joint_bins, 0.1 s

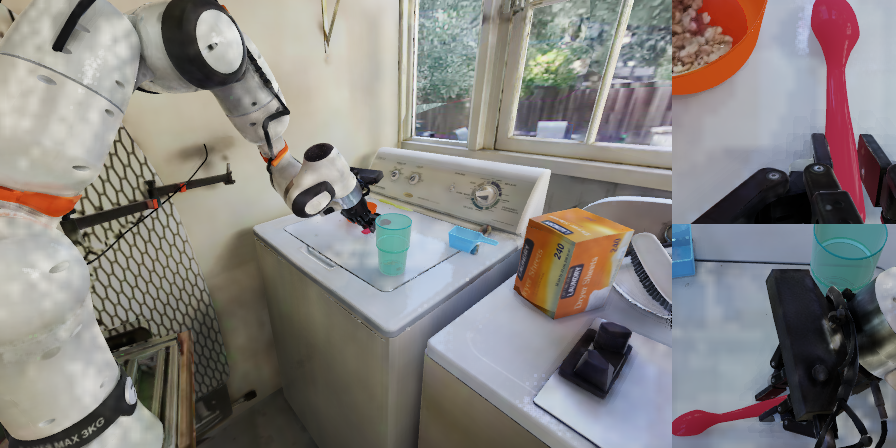R joints 34 38 1 -113 32 189 154, 645 362 33, 54 28 -80, 45 -89 -1, 18. Camera 219 -387 431, 35 84 -40, 91 -41 -6

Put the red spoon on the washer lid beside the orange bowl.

127 128 129 128 128 128 128 0
